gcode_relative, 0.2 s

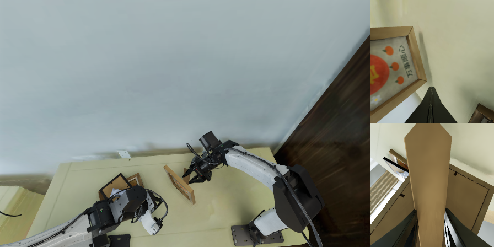R 207 -42 129, -21 74 -64, -60 -61 -52, 35. L 129 81 95, 34 -60 -73, -35 64 -69, 0. Camera -70 -22 822, 64 -3 -77, -7 -100 -1

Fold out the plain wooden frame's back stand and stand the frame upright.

T1 G91 G1 X0.1 Y0.4 Z-15.4 A0.5 B-0.4 C0.4 S0.0
